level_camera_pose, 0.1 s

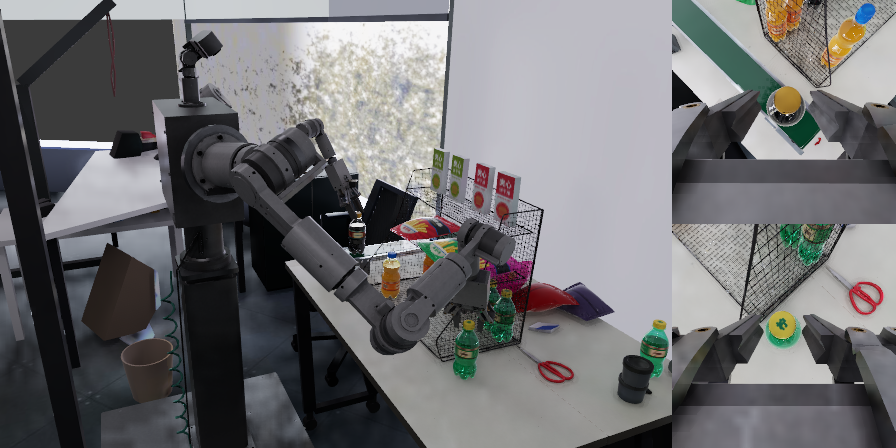R 336 709 1204, 17 89 43, 92 1 -39, 46. L 77 639 1861, 43 88 -19, -40 -1 -92, 54. Camera 862, 0 34 94, 100 0 0
R584677551517589543592501461046 L519660715543588481460499408054

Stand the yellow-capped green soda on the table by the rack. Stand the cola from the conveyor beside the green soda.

R584677551518589543592501461048 L519660715543588481460499408056
